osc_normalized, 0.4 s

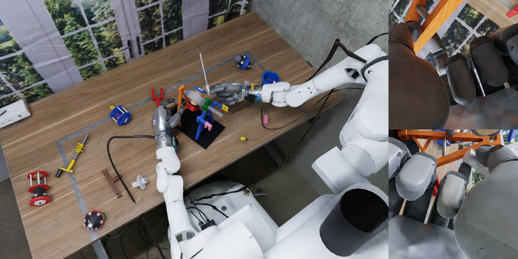R 542 -144 168, 13 98 12, -58 -2 82, 12, tips -53 -144 232, -53 -164 233, -24 -130 145, -1 -129 144, 15 -131 138. L 588 -29 124, 25 -93 -26, 96 28 -5, 10, tips -51 159 218, -51 177 218, -26 152 124, -7 162 127, 13 158 114. Camera -15 290 1093, 42 -27 -87, -54 -84 0

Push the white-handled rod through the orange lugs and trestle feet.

[0.000, 0.000, 0.000, 0.000, 0.000, 0.000, 1.00, 0.000, 0.000, 0.000, 0.000, 0.000, 0.000, 0.000, 0.000, 0.000, 0.000, 0.000, 0.000, 0.000, 0.000, 0.000, -0.025, -0.009, 0.000, 0.000, 0.000, 0.000, 1.00, 0.000, 0.000, 0.000, 0.000, 0.000, 0.000, 0.000, 0.000, 0.000, 0.000, 0.000, 0.000, 0.000, 0.000, 0.000]
